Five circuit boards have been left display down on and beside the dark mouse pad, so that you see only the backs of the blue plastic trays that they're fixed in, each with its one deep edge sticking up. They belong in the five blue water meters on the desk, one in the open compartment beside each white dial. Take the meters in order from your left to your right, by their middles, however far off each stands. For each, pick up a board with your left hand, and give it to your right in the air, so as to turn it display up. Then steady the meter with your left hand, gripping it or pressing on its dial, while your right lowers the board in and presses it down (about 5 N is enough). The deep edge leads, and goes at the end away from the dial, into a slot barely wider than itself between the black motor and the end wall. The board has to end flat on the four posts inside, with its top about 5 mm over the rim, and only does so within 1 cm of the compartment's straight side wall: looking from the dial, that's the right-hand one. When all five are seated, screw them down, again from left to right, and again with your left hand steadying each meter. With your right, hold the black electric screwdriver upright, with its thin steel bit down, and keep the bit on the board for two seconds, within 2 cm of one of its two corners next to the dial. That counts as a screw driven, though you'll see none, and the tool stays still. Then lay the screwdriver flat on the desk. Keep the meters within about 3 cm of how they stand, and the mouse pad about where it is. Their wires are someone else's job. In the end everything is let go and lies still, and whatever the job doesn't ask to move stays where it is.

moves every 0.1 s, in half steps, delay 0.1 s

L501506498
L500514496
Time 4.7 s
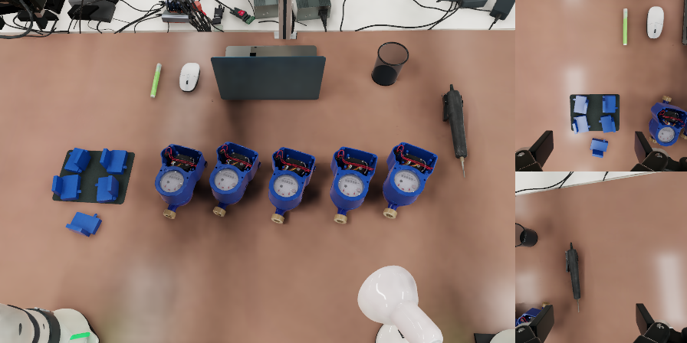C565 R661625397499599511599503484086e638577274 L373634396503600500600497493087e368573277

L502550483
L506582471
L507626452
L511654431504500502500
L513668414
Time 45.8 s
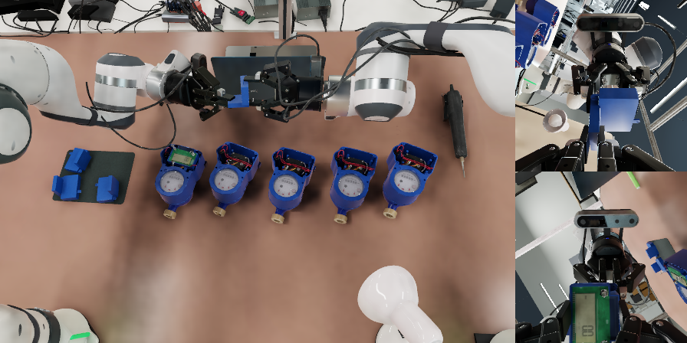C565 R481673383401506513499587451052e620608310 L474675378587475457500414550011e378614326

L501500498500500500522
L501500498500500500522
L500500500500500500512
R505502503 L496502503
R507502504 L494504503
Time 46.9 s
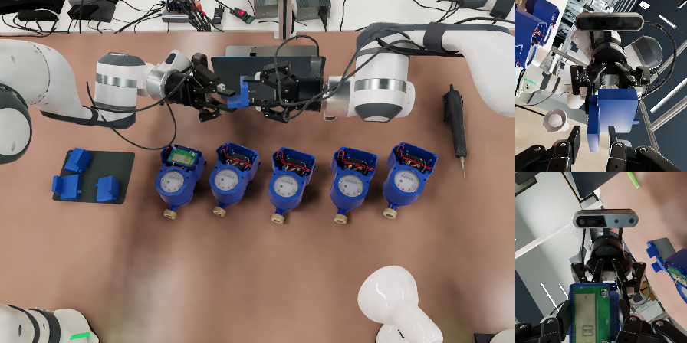C565 R481673383401505513499587451052e620608310 L475675378587475457500414550033e378614326

R505498496 L486504506
R512498495 L467510515
R519498494 L449516523
R521498491504498497490 L448518518498502504500
R519500485508498493490 L455518508495504506500
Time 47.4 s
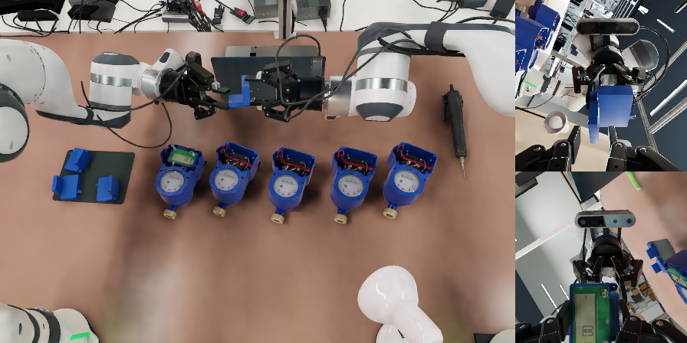C565 R482673384401506513498587451052e620608310 L469676382589477460500414550033e376614326

R511506474523494478490 L473522483486504522500
R507512465537492463490 L488526462479502536500
R504522454554488445490 L499532438469494554500
R498528447566482431490 L502532422465488567500
R497530442571474425490 L500530410461482574500
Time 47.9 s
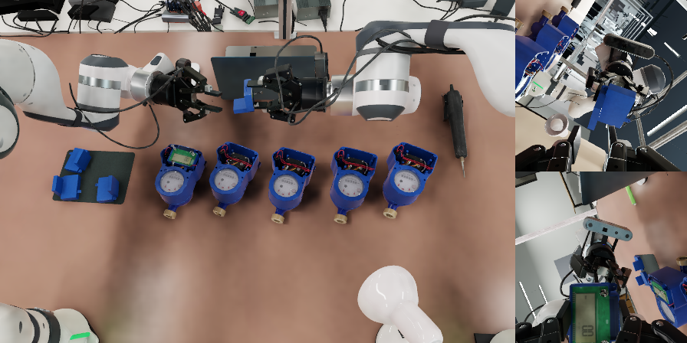C565 R483678381403522513518594473052e617603306 L466683381594490467514425564033e375607320

R498528443575470422490 L497526403458478575500
R503528447572464423490 L495524402457470572493
R507530452567460424490 L495524407457464568493
R510532455561456426490 L497524410458458564484
R512532459557454426490 L496526412457454561490
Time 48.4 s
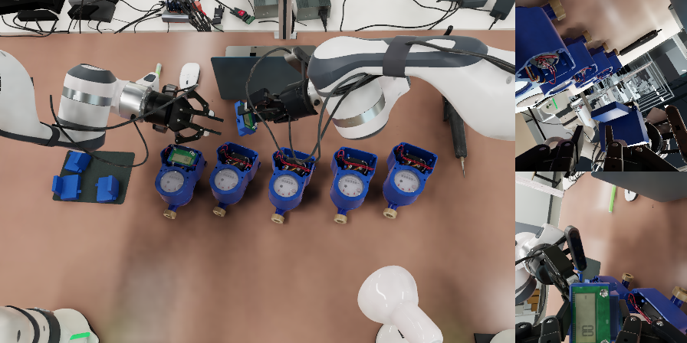C565 R481685371421560510561575526052e605595294 L466690367595527483528457586025e378586300

R514532460552448426490 L497524415457450556482
R512530456547444428490 L498522418459446553490
R511528458542438429490 L502522420462442550488
R508526463536436431490 L503522420464440547500
R503524472530434434490 L504532428471446539500
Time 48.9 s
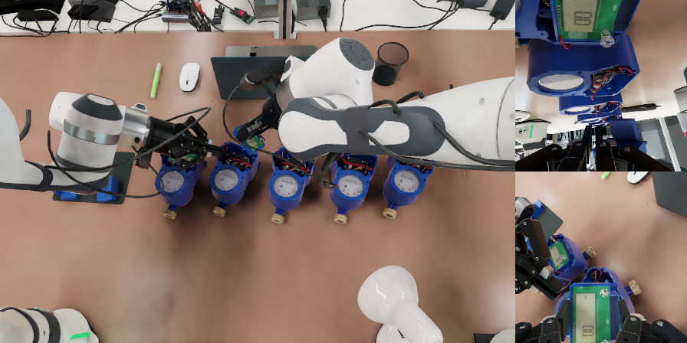C565 R482692362452588508565528571052e595593284 L464698354581559504502490599004e380575279

R498524478525436436490 L506542437477452531500
R493522492518448448490 L509546457485468519500
R487522502514458460490 L511550474490480511500
R488520514510474476490 L517540493494490503496
R492516520508484484490 L520538504497498501514
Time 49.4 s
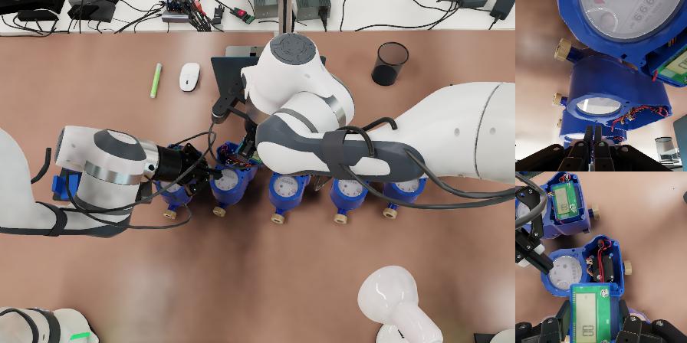C565 R483695356478597505543505590052e589595282 L463706345569571516478499598004e382573272

R496510520507492490490 L526534507
R497504519506496492490 L527528509
R499500515507496495490 L527520512501504498491
R497498514507496495490 L527516512501504498486
R497500510505498496490 L527512514504504497487
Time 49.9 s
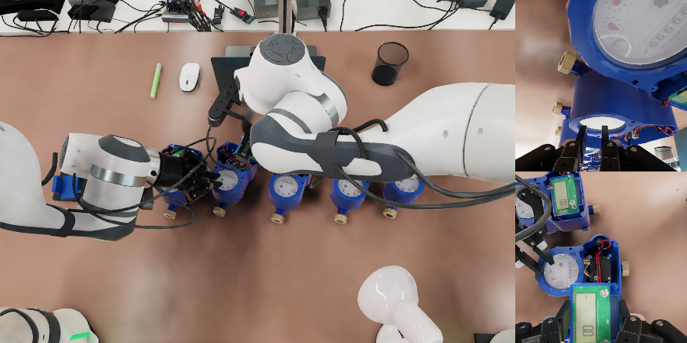C565 R483696358480598507540502592052e587597283 L462711344568572515478501598005e383574275

R495502506 L525512513
R495504504 L525512513
R498504504 L523512512
L523514512
L522514514
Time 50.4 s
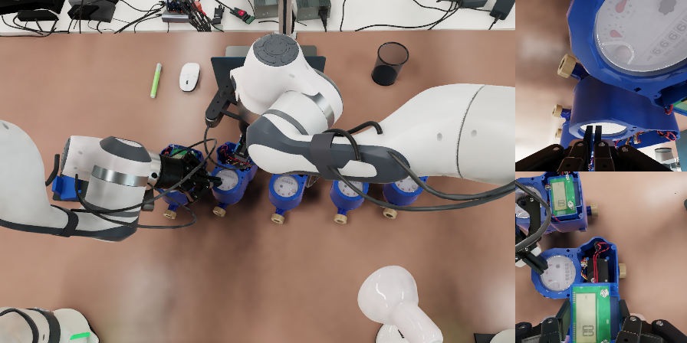C565 R482696359482598507539500592052e586598283 L462712343568572515478500598004e384575276

L522514514
R501496498 L521516511
R501496498 L519520510
R502498496 L519522510
R502498496 L518524509
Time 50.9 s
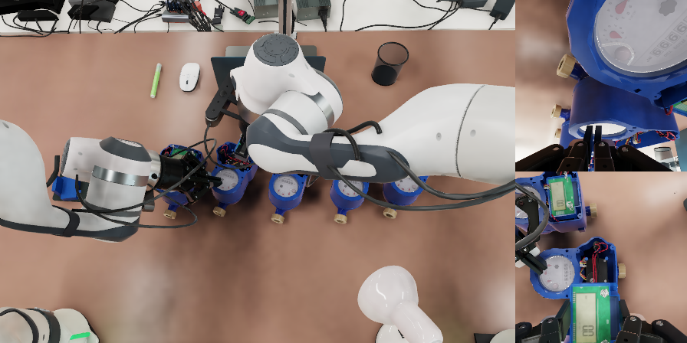C565 R482696359482598508539500592052e586599284 L462712343568572516478500597004e384575276

R502498496 L518526509
R502498496 L518526509
R502498496 L518526509
R502498496 L518526509
R502498496 L518526509
R502498496 L518526509
R502498496 L518526509
R502498496 L518526509
L518526509
L518526509
R504500497 L518526509
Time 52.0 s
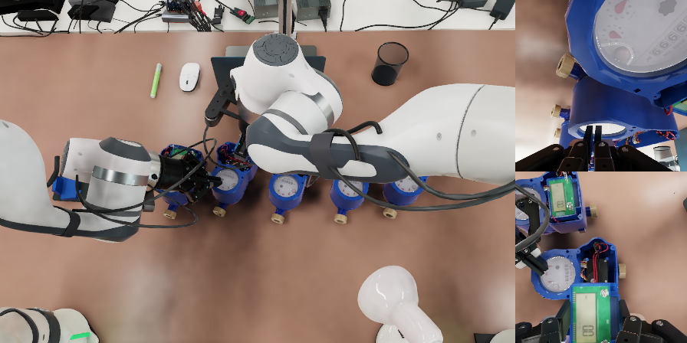C565 R482696359481598508540501592052e586598284 L462712344568571516478499597004e384575276

R504502497 L518526509
R505502498 L518526509
R505502498 L518526509
L518526509
L518526509
L518526509
L518526509
L518526509
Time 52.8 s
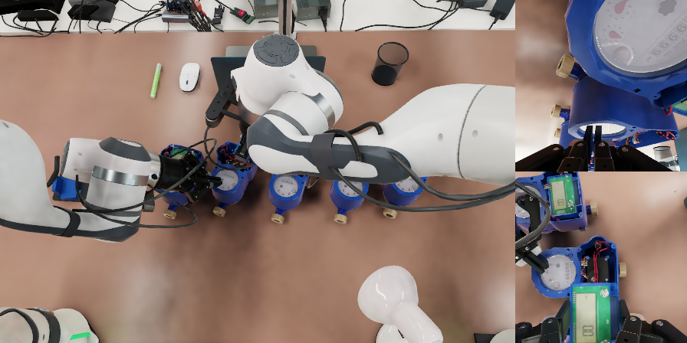C565 R482696358482598507540501592052e586598283 L462712344568571516478499597004e384575276

L518526509
L518526509
L518526509
L518526509
R493502501 L518526509
R489504503 L518526509
R474514507 L518526509
R458522512501498498490 L518526509
R441532518 L518526509
R427540523 L518526509
R433538524 L518526509
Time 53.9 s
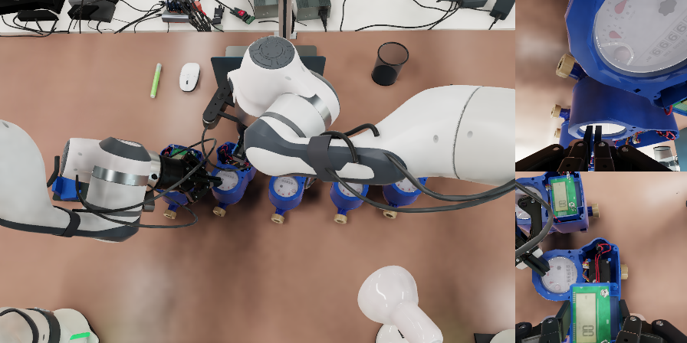C565 R480697358482598508539500592052e585600284 L462712344568571516478499597004e384575276

R443532522498498499490 L518526509
R458534519 L518526509
R471534516 L518526509
R477538513 L518526509
R480542512 L518526509
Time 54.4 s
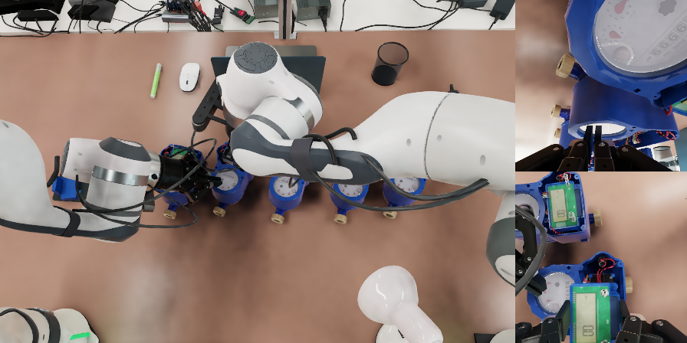C565 R475704360483598506539501592052e580607287 L462712344568571516478499597004e384575276

R481534515 L518526509
R481524519 L518526509
R481514524 L518526509
R483510527 L518526509
R484508530 L518526509
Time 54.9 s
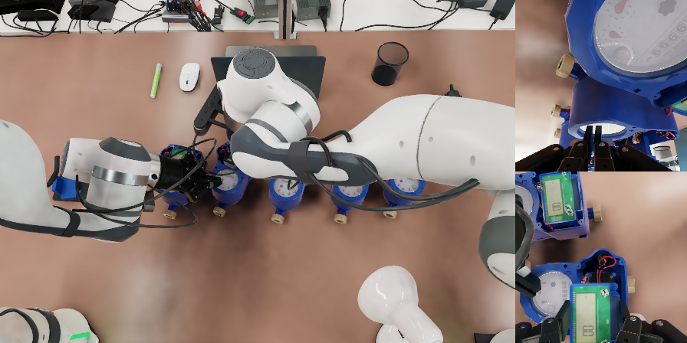C565 R475707360483598506539501592052e579609288 L462712344568571516478499597004e384575276

R487510529 L518526509
R487512529 L518526509
R486512527 L518526509
R486512527 L518526509
R485512524 L518526509
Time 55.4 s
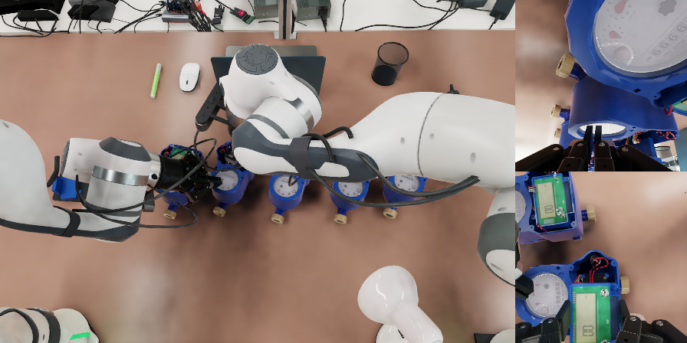C565 R476706362483598506540501591052e579609289 L462712344568571516478499597004e384575276

R483514523 L518526509
R483516520 L518526509
R479524518 L518526509
R478534520 L519526508
R477540517 L519526508
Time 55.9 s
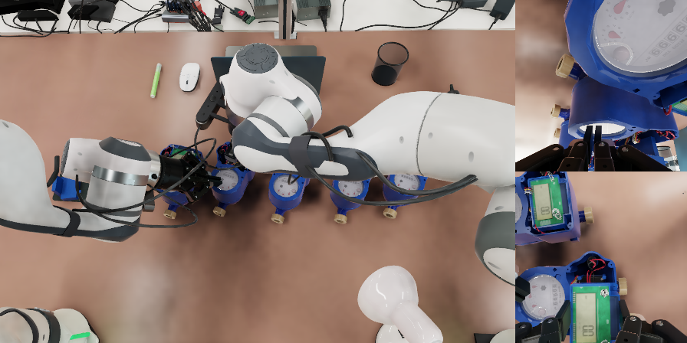C565 R475707363483598506541501591052e579610289 L462712344568571516478499597004e384575276

R478544516 L517526507
R478540516504494502490 L516526504
R477532510504494502490 L512526502
R477524506504496502490 L512526499e515512528
R479518505 L512526499
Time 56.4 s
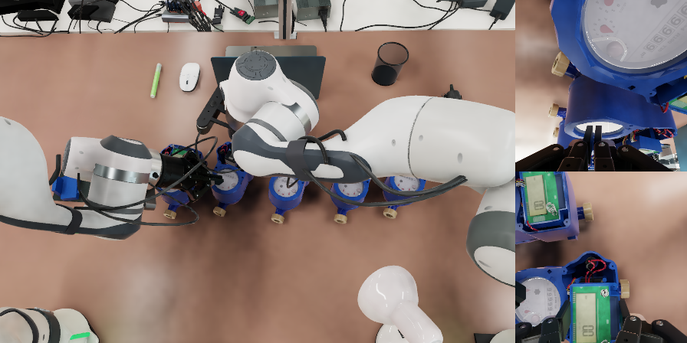C565 R475712363483598506540501592052e578613290 L463712345569571517478498598004e384575277

R482514504 L512526499e514512525
R485512503 L512526499
R485514503 L510526498
R485516503 L509526496
R485518503 L509526496
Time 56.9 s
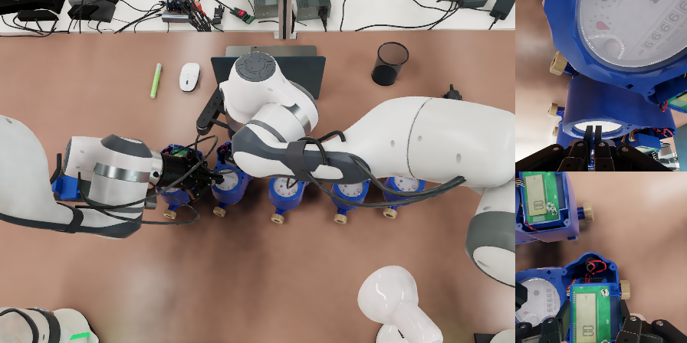C565 R475712363483598506540501592052e578613290 L463712345569570517478498598004e385575277

R485518503 L507526495
R485518503 L507526495
R485518503 L507526495
R485516503 L507526495
R487514502 L507526495
R487514502 L507526495
R487514502 L507526495
R487514502 L508526493
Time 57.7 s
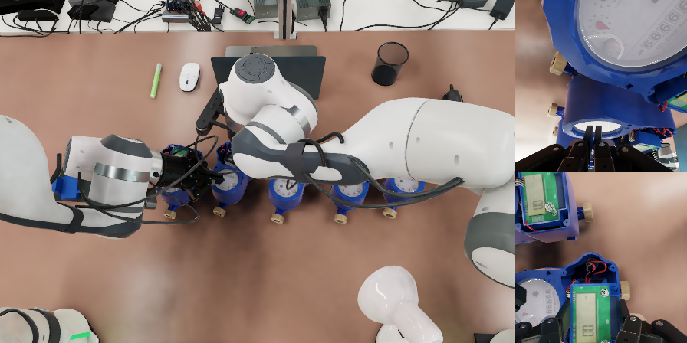C565 R475713363483598507540500592052e578613290 L463712345569570517478498598004e385575277

R487514502 L508526493
R487514502 L508526493
R490510502 L508526493
R490504502 L508526493
R496496500 L508526493
R498488499 L508526493
R498488499 L508526493
R500488500 L508526493
R503490499 L508526493
R503490499 L507526495
R504490502 L507526495
R502490505 L507526495
R502490510501498503490 L507526495
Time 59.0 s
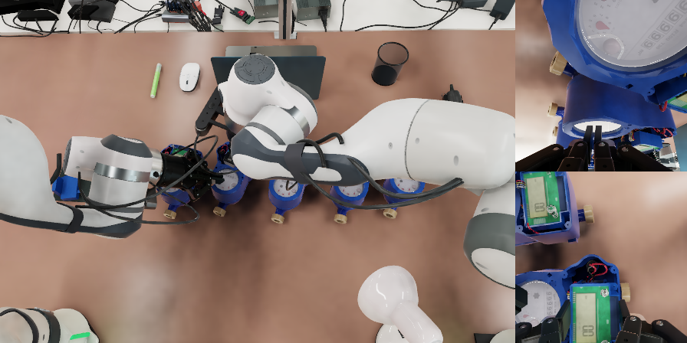C565 R474713363483598507539500592052e578613290 L463712345569570517478498598004e385575277

R500490513 L507526495
R500490513 L507526495
R502492510 L507526495
R498494512 L507526495
R493498514 L507526495
R490502515 L507526495
R489506517 L507526495
R487510511 L507526495
R486512506 L508526493
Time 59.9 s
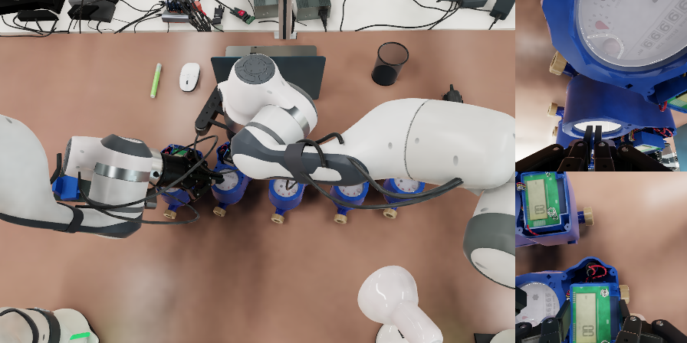C565 R473713364482598508539500592052e577613290 L463712345569570517478498598004e385575277

R489510503 L508526493
R491508500 L508526493
R496504500 L508526493
R500502500 L508526493
R502504501 L508526493
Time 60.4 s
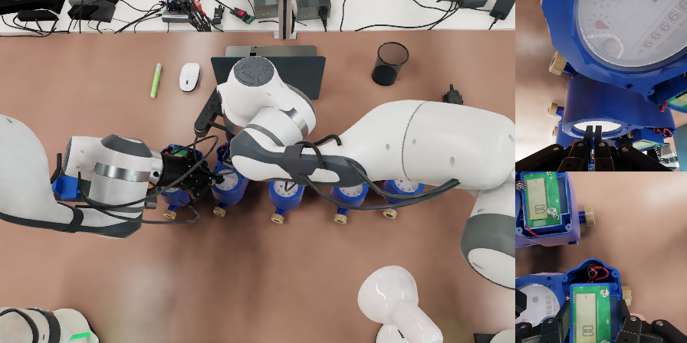C565 R473714364482598508539500592052e577614290 L463712345569570517478498598004e385575277

R503506499 L508526493
R503508499 L508526493
R503508499 L508526493
R503508499 L508526493
R502506501 L508526493
R502506501 L508526493
R502504501 L508526493
R502504501 L508526493
L508526493
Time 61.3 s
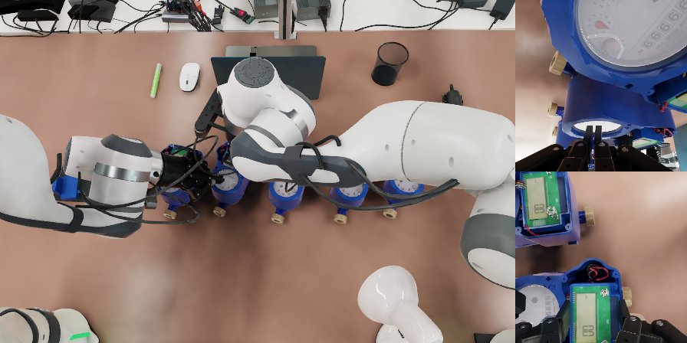C565 R473714364481598508539500592052e577614290 L463712345569570517478498598004e385575277

L508526493
L508526493
L508526493
L508526493
L508526493
L508526493
L508526493
L506526492
L506526492
R501496498500500500514 L506526492
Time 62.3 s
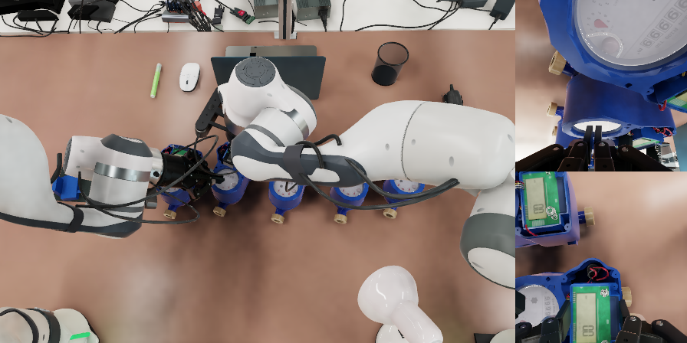C565 R473714364481598508539500592052e577614290 L463712346569570517478498598004e385575277

R501490498 L506526492
R501482498 L506526492
R501472498 L506526492
R499472497500500500491 L506526492
R499472497500500500492 L506526492
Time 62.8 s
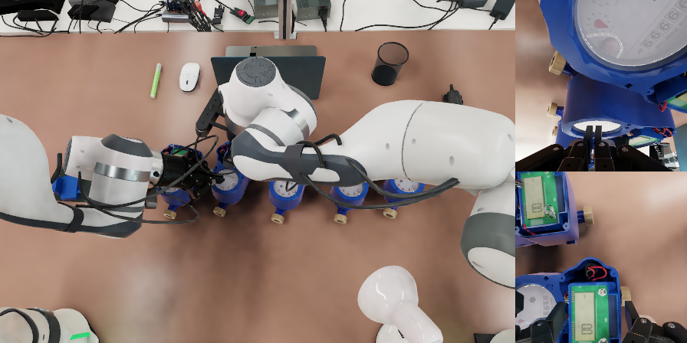C565 R473714364481598508539500592066e577614290 L463712346569570517478498598004e385575278

R498472495500498500492 L506526492
R498474495 L506526492
R498474495 L506526492
R500478496 L506526492
R501484494 L506526492
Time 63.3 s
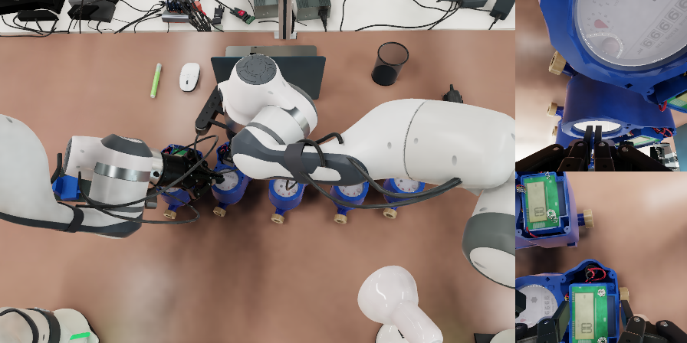C565 R473712364481598508539500592058e578613290 L463712346569570517478498598004e385575278

R501494494 L506526492
R501500494 L506526492
R500504496 L506526492
R499506497 L506526492
R500506500 L506526492
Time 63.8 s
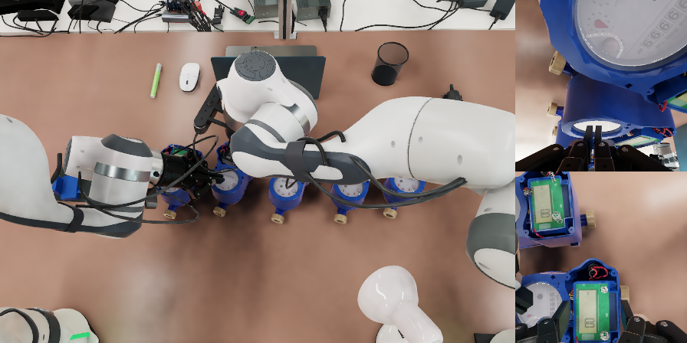C565 R473710364481598508538500592058e578612290 L463712346569570517478498598004e385575278

R500504500 L506526492
L506526492
R499504502500502500477 L506526492
R499506502500502500477 L506526492
R499514502500502500460 L506526492
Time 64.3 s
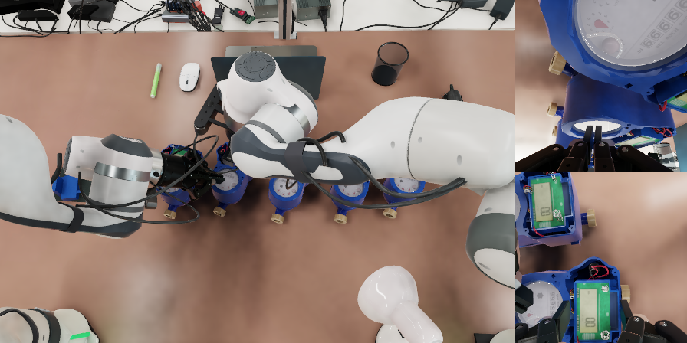C565 R473711363481598507538500592042e578612290 L463712346569570517478498598004e385575278

R498518504500502500470 L506526492
R496520503500502500477 L506526492
R495522504501502503490 L506526492
R494524503 L506526492
R494528503 L506526492
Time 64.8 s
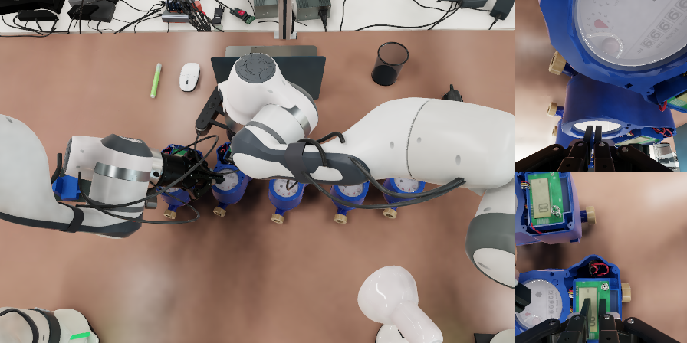C565 R474712363482598507538500592012e578613290 L463712346569570517478498598004e385575278

R494530503 L506526492
R494532503 L506526492
R494532503 L506526492
R495532502 L507526490
R495532502 L507526490
R495532502 L507528490
R495532502 L507528490
R495532502 L507528490
R495532502 L507528490
R495532502 L507528490
R495522502 L507520490
R495514502 L507514490
R505482496 L506486489
R514450491 L506456489
R534422479 L496432491501508507496
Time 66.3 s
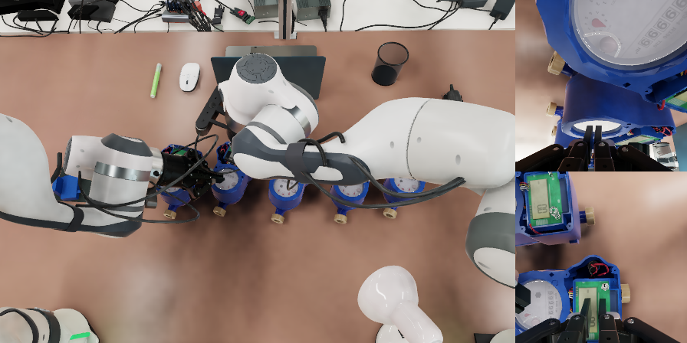C565 R474711363481598508538500592012e579610289 L463712346569571516479499598004e384575276

R554398470 L483406493506512510514
R559410465 L448410495521526520500
R556430466 L413426490532538530500
R541462474499500497513 L373452488538554540500
R524488484499498497513 L349472486541566546495
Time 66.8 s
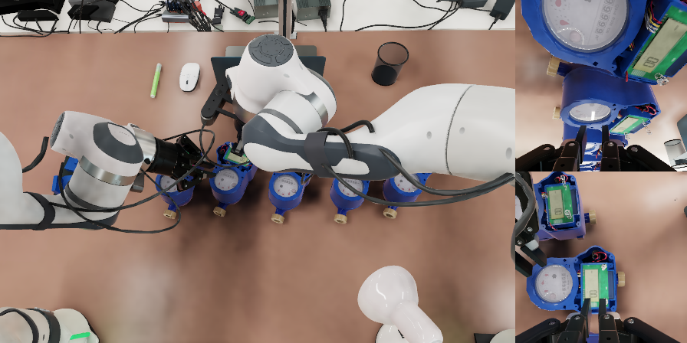C565 R480696360480598508539500592012e585601286 L454703348560579512500485599019e379572268

R514500491499500497530 L337480487540574548508
R506504497498500499519 L337484487537578549509
R504500500500500500535 L341484484531584548522
R502498501500500500523 L343484485527588548511
R502496501500500500531 L343484485522592548509
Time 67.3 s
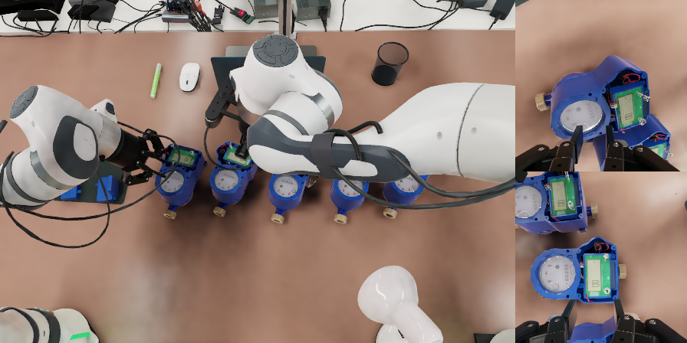C565 R482697359481598508539500592054e586599284 L424704350536593507555473579036e373571259

R500496500500500500520 L342486487519594546500
R500496500500500500513 L344492488513592545500
R500496500500500500505 L347498490508592545500
L370514490505580539500
L391528492501566532500
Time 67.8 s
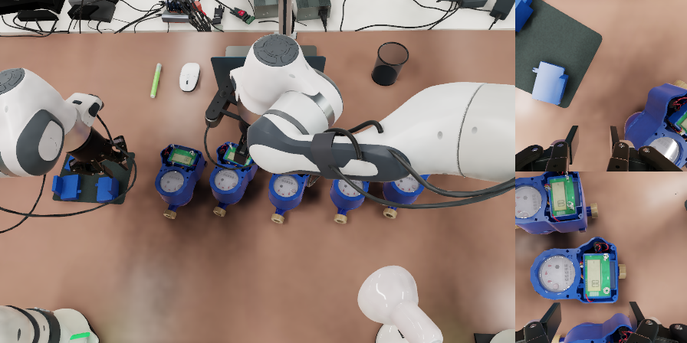C565 R482696359481598507539500592074e586599284 L395706351511599502594489531037e371570257

L429534490500544522500
L456538493499528515500
L480528499502516510500
L489516503503508508500
L493506505502506505500
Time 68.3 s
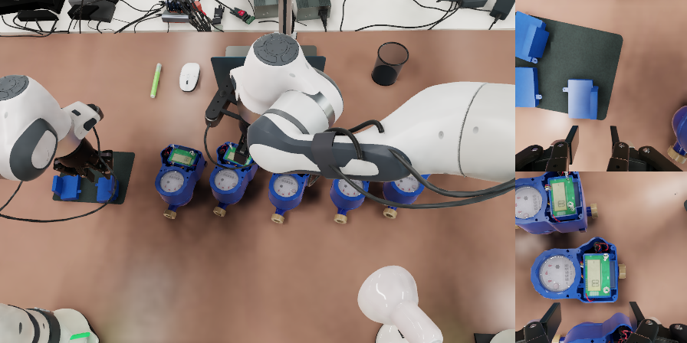C565 R482696359481598507539500592074e586599284 L387712349503600499599497513037e370571260

L493498505502504505500
L493494505504504505500
L495494506504504505500
L495494506
L496494503
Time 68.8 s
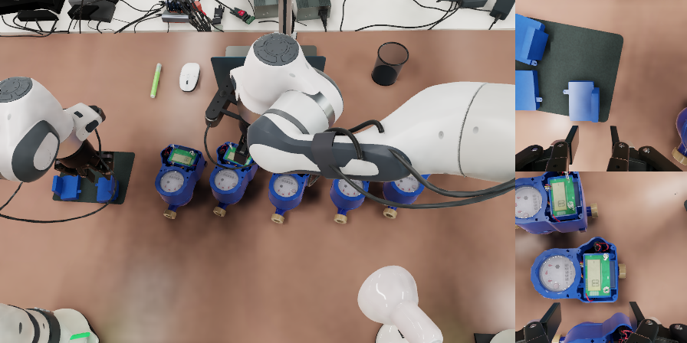C565 R482696359481598507539500592074e586599284 L386713349501600500599499511037e370571261

L497496501
L498496499
L501496498
L501496498
L501496498
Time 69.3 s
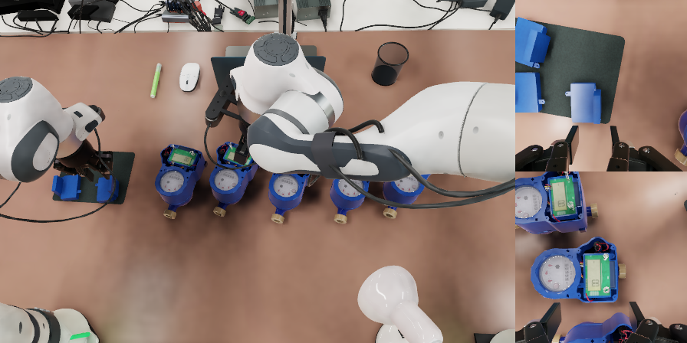C565 R482696359481598507539500592074e586599284 L386712350501600500599499511037e370571261

L501496498
L499496497
L499496497
L499496497
L499496497
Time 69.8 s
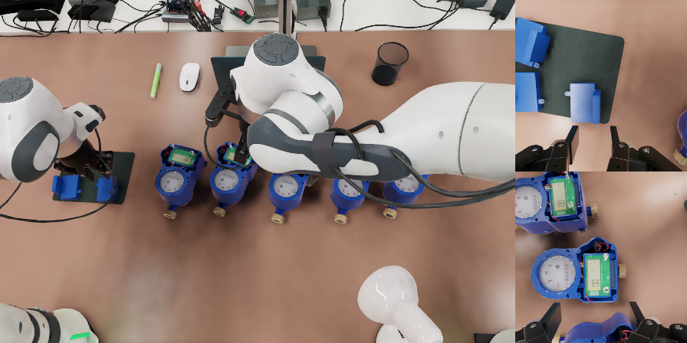C565 R482696359481598507539500592074e586599284 L386712350501600501599499511037e371571261

hold
L500500496
L498502495
L500502496
hold
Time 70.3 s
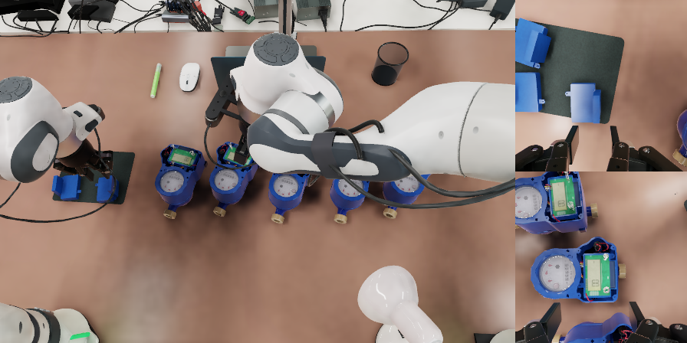C565 R482696359481598507539500592074e586599284 L386712350501600501599499511037e371571260

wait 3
L500504500
L499508502
L500530504
L499550506
L500582513
L501608516
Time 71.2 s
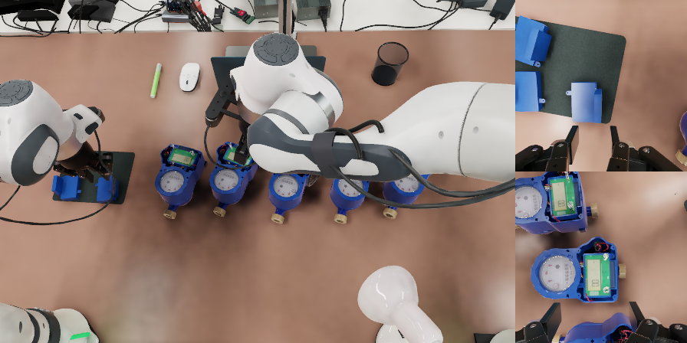C565 R482696359481598507539500592074e586599284 L385714349500600502599500511037e371571263

L503614520496502498500
L505612521
L506588519495502497495
L505562521496500498495
L504540522498500499486
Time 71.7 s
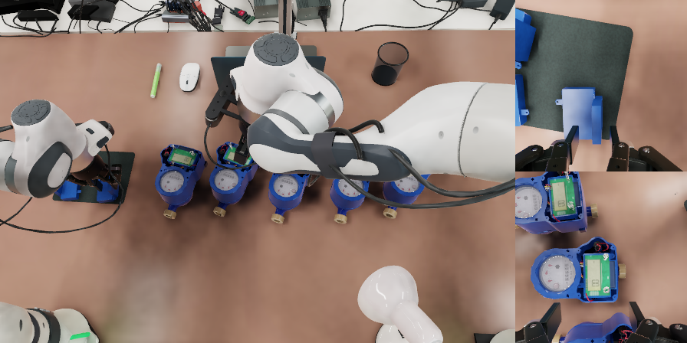C565 R482696359481598507539500592074e586599284 L385728349500600501600500510034e371573276

L502526522498500499491
L501520519500500500485
L501520516498500499493
L500522513498500499488
L500522513498500499494
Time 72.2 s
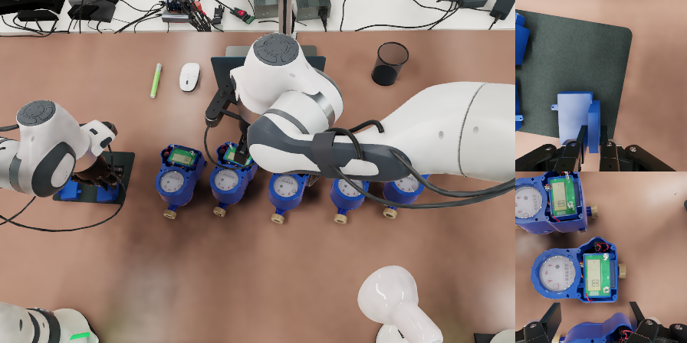C565 R482696359481598507539500592074e586599284 L386730350500600501600500510016e371574279

R502500501499504502500 L498522512498500499488
R502498501500508504500 L499518511498500499493
R509492500494526515500 L499510511498500499490
R513486498490544524500 L499504511498500499490
R525478495482564534500 L499472511498500499490
